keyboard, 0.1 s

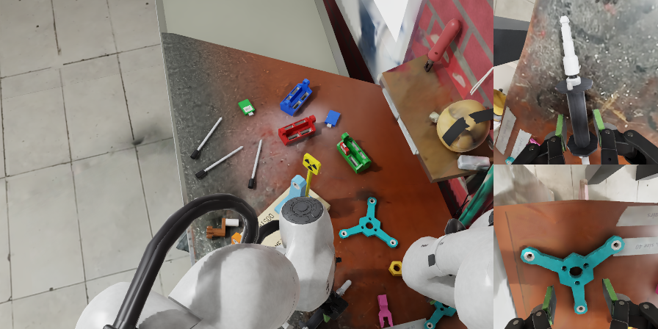R 420 1178 389, -1 100 0, -96 -1 -29, 63. L 152 1168 352, 18 97 -19, -70 26 66, 38. Camera 1208, 0 86 51, 100 0 0

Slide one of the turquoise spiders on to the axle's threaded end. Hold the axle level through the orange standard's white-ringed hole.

R> f3 L> d1 f2 x1
